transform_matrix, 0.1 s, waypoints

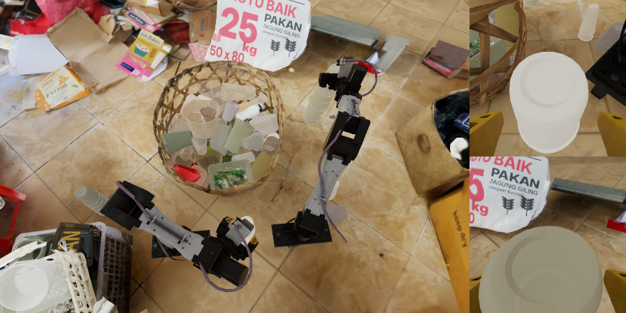R 622 -466 345, 92 -6 -38, -7 -100 0, 93. L 14 -4 278, 60 -57 -57, -70 -71 -4, 81. Camera -168 29 1166, 47 -3 -88, -8 -100 -1
right matrix: 0.379 -0.068 0.923 0.622 -0.027 -0.998 -0.062 -0.466 0.925 -0.001 -0.380 0.345; gripper: 0.093
left matrix: 0.381 -0.705 0.599 0.014 -0.420 -0.709 -0.567 -0.004 0.824 -0.036 -0.566 0.278; gripper: 0.081

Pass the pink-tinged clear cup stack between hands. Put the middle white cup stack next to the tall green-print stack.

right matrix: 0.390 -0.073 0.918 0.620 -0.032 -0.997 -0.066 -0.464 0.920 -0.004 -0.391 0.350; gripper: 0.094
left matrix: 0.408 -0.706 0.579 0.011 -0.427 -0.708 -0.562 -0.004 0.807 -0.018 -0.590 0.275; gripper: 0.082
